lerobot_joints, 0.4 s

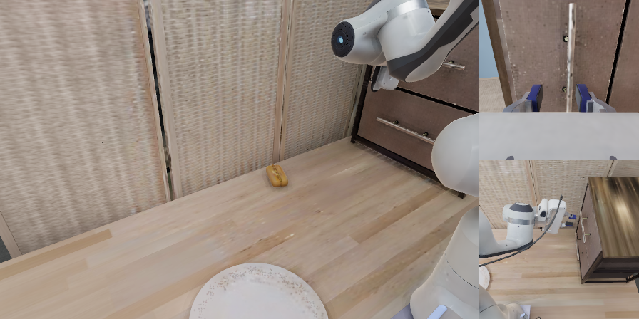R joints -45 -15 24 -146 -93 118 87, 394 -321 381, 2 -98 -19, 0 19 -98, 43. Camera -80 513 567, 72 -46 -52, -53 -85 0
{"j1.pos": -45.1, "j2.pos": -15.0, "j3.pos": 24.1, "j4.pos": -145.9, "j5.pos": -92.9, "j6.pos": 118.4, "j7.pos": 87.0, "grip.pos": 53}

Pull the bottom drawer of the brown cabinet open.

{"j1.pos": -42.8, "j2.pos": -8.9, "j3.pos": 29.2, "j4.pos": -150.8, "j5.pos": -93.3, "j6.pos": 110.3, "j7.pos": 98.0, "grip.pos": 55}
